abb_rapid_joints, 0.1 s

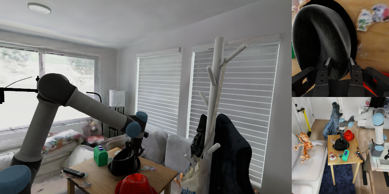R joints -201 -71 101 -114 -77 -42, 588 -27 124, 0 24 -97, 34 -91 -23, 33. Camera -48 -754 608, 71 70 -10, 71 -70 5
MoveAbsJ [-201.4,-71.3,100.7,-114.4,-77.0,-42.0], vmax, fine, tool0;
g_MoveTo 33.0;

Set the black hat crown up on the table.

MoveAbsJ [-201.1,-70.6,101.1,-115.5,-77.0,-42.0], vmax, fine, tool0;
g_MoveTo 0.0;
